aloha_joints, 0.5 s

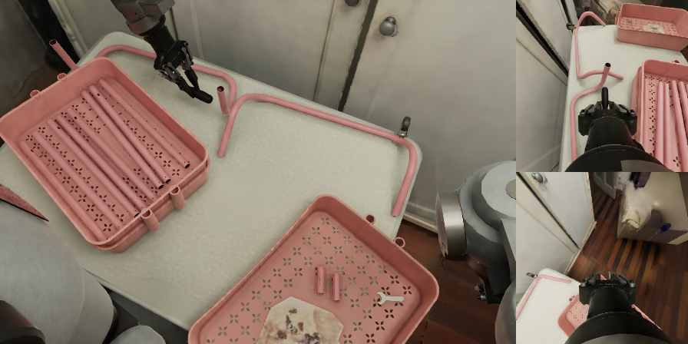R joints -6 8 -43 115 149 3 81, 398 -466 233, 21 -31 -93, -85 -53 -1, 24. L joints -15 -45 94 -67 -49 2 47, 522 204 77, 1 -48 -88, -100 -6 2, 22. Camera 103 -266 833, 38 26 -89, 57 -82 0
[-0.269, -0.791, 1.643, -1.173, -0.858, 0.036, 0.823, 0.21, -0.099, 0.147, -0.750, 2.015, 2.605, 0.060, 1.421, 0.24]

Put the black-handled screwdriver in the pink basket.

[-0.388, -0.610, 1.546, -1.568, -0.927, 0.375, 0.778, 0.00, -0.099, 0.147, -0.750, 2.015, 2.605, 0.060, 1.421, 0.24]
